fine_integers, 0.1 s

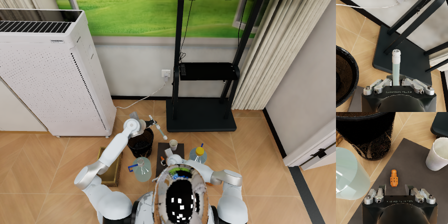R 485 51 201, 40 24 -88, 50 -87 0, 46. L 654 130 474, 61 -41 -68, 15 -78 60, 15. Camera -104 36 1549, 63 0 -78, 4 -100 2
48496,5123,20108,-28305,-7576,-7018,4590,65448,13008,47383,24128,4568,7580,1474

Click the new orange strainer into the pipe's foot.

49877,6189,16750,-28266,-7550,-7026,4644,65398,13125,47512,24023,4613,7545,0
